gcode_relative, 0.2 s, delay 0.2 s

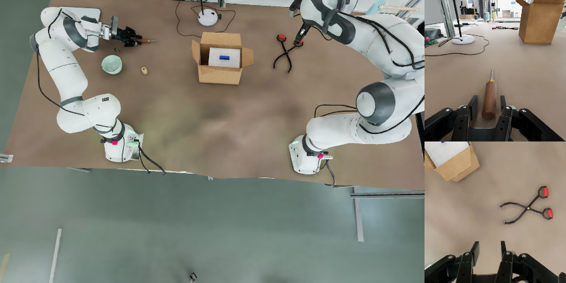R 448 -385 340, 1 0 -100, 87 -49 1, 40. L 649 517 15, 7 -92 -39, -100 -8 1, 42. Camera -317 -10 1201, 26 1 -97, 6 -100 1

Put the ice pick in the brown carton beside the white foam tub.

T1 G91 G1 X0.0 Y0.0 Z0.0 A0.0 B0.0 C0.0 S40.5
T2 G91 G1 X0.1 Y0.3 Z0.2 A0.0 B0.0 C0.0 S42.2
